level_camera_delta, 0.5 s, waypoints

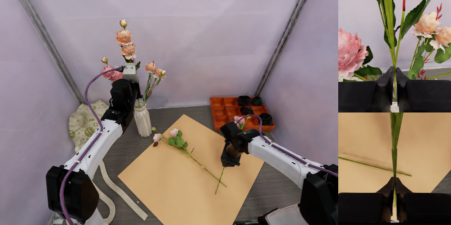R 239 734 355, 3 96 26, 90 9 -42, 4. L -167 453 604, 1 2 100, 100 2 -1, 5. Camera 831, -2 73 69, 100 3 0

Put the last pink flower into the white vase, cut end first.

R440450520534466509496 L500580520492499503495
